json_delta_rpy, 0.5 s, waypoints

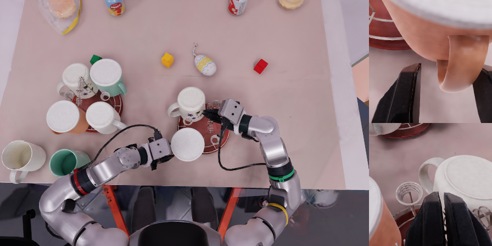R 346 -89 171, 39 82 -41, 91 -42 2, 4. L 256 18 72, 24 -72 -65, -95 -30 -2, 32. Camera 137 -5 853, 26 -3 -97, -2 -100 2

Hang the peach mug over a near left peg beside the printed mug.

{"right": {"position": {"x": -1.3, "y": -4.2, "z": 6.6}, "rotation": {"roll": -0.3, "pitch": 0.4, "yaw": -0.5}}, "left": {"position": {"x": 7.9, "y": 14.8, "z": 69.1}, "rotation": {"roll": -5.7, "pitch": -3.8, "yaw": 0.9}, "grip": 0.40}}
